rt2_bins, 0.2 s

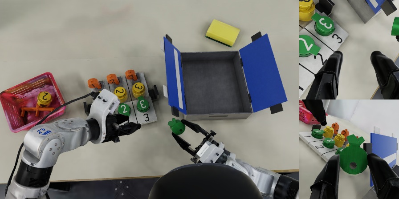R 253 -31 99, 65 76 5, 68 -61 41, 36. L 276 95 107, 34 -71 -62, -63 -66 40, 33. Camera 76 54 682, 41 -2 -91, -4 -100 0

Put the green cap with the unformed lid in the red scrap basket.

0 129 146 123 123 115 150 255 124 125 130 122 142 108 156
